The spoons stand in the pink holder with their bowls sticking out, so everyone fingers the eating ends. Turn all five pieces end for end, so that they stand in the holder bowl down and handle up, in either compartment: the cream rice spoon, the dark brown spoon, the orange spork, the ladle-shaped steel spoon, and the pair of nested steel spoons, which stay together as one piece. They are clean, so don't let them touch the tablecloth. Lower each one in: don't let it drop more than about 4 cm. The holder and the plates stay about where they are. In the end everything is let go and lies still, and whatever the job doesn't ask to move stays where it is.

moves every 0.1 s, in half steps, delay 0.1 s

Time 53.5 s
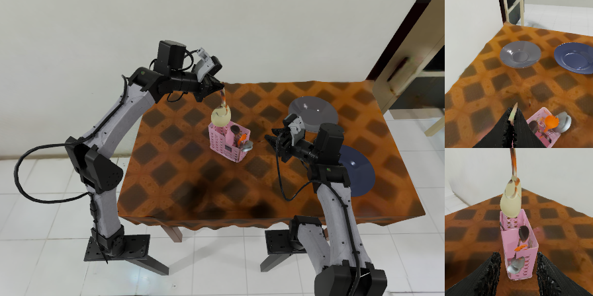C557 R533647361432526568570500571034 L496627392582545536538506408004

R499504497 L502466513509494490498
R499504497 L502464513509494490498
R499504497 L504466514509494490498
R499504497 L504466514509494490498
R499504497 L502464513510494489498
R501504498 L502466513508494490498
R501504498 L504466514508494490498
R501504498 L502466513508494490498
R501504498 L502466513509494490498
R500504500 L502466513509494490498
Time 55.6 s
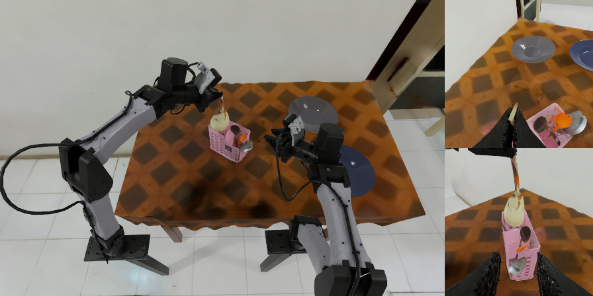C557 R533647361431526567570500572034 L495638393576544547549508413004

R500504500 L496492507518488478498
R502504501 L497488508520490477498
R502504501 L499486508520490477498
L501462509521490475498
L498454506526490473498
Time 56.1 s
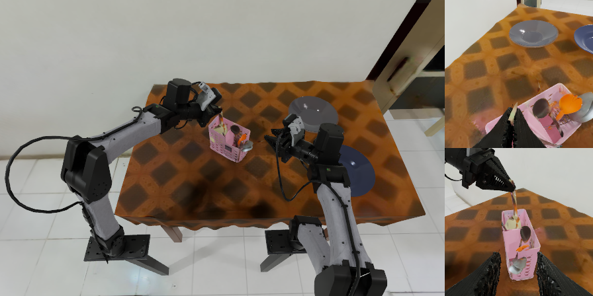C557 R533647361431526567570500572034 L494656392575546546549507413004

L495452503528490471498
L487458494532490468498
L482450490535492465498
L477438488540492463498
L475434487540492461498
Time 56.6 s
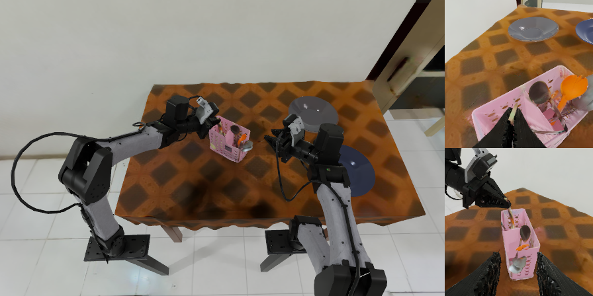C557 R533647361431526567570501572034 L493667389577540549550510414004

L477438488538492462498
L480438489535494463498
L484442492527494469498
L485450495521496473498
L486458497516496478498
